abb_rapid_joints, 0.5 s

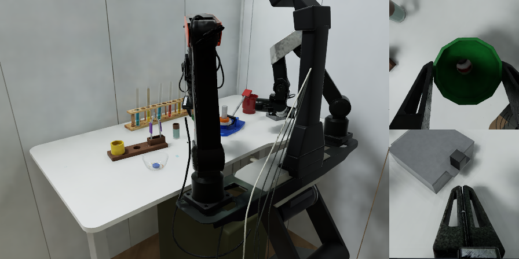R joints 30 124 -25 -11 -63 92, 256 -348 41, 41 -77 -50, -88 -47 1, 0. L joints -31 97 -46 2 -8 15, 284 126 136, 36 -41 -84, -74 -67 1, 60. Camera -496 756 501, 73 -57 -39, -61 -79 0
T_ROB_R: MoveAbsJ [29.5,123.7,-24.9,-11.1,-63.0,91.9], vmax, fine, tool0;
T_ROB_R: g_MoveTo 0.0;
T_ROB_L: MoveAbsJ [-31.3,97.2,-45.9,2.1,-7.6,14.8], vmax, fine, tool0;
T_ROB_L: g_MoveTo 59.6;

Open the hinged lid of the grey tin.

T_ROB_L: MoveAbsJ [-19.1,93.5,-47.9,7.5,-11.9,20.0], vmax, fine, tool0;
T_ROB_L: g_MoveTo 47.5;
